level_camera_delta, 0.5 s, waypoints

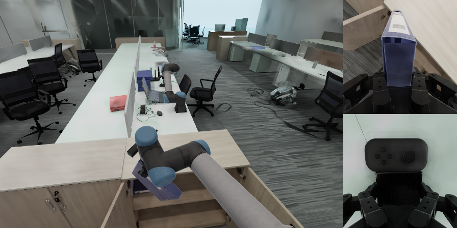R -110 1063 2598, 0 100 -1, 21 1 98, 69. L -91 637 533, -2 95 30, 60 -23 77, 33. Camera 1342, 0 53 85, 100 0 0

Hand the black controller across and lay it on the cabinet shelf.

R500497500500500500460 L500573482479580519467
